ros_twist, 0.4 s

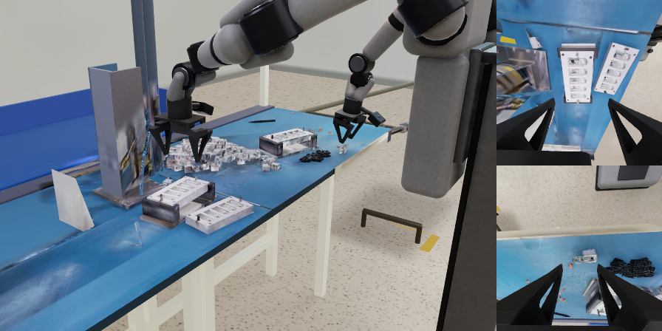R 371 -380 48, 12 -2 -99, 3 100 -1, 56. L 491 249 146, 0 0 -100, -99 -12 0, 89. Camera -277 1014 537, 56 -75 -36, -80 -60 1

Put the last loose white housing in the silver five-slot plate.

right_twist: {linear: {x: 0.006, y: 0.002, z: -0.007}, angular: {x: 0.01, y: 0.19, z: -0.02}}
right_gripper: {position: 0.057}
left_twist: {linear: {x: 0.000, y: 0.000, z: 0.000}, angular: {x: 0.00, y: 0.00, z: 0.00}}
left_gripper: {position: 0.089}
